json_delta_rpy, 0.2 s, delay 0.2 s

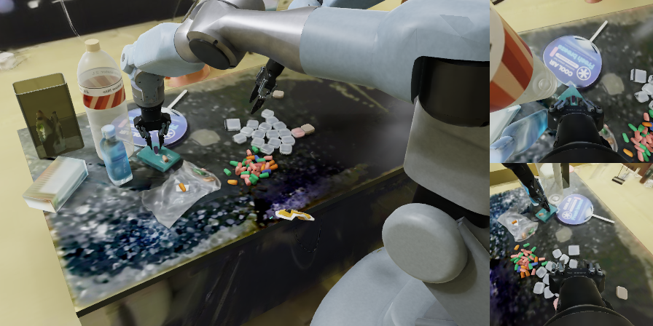R 629 -113 76, 28 33 -90, 75 -66 0, 61. L 714 175 32, 21 -11 -97, -49 -87 -1, 21. Camera -129 682 762, 54 -55 -64, -71 -71 1

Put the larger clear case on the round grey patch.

{"right": {"position": {"x": 0.1, "y": 1.0, "z": 0.4}}, "left": {"position": {"x": 0.0, "y": -0.3, "z": 13.6}, "grip": 0.21}}
